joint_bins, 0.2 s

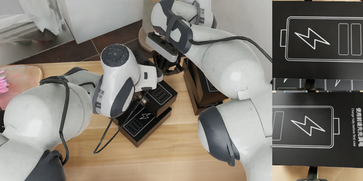R joints 22 43 -14 -81 31 104 -136, 613 -78 126, -32 31 -89, 72 70 -2, 0. L joints -29 15 0 -128 -7 154 23, 525 9 138, 15 -15 -98, -73 -69 -1, 0. Camera 6 18 1166, 47 -1 -88, -2 -100 0

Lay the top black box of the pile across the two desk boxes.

128 130 129 127 129 130 126 0 128 131 128 128 129 132 127 1
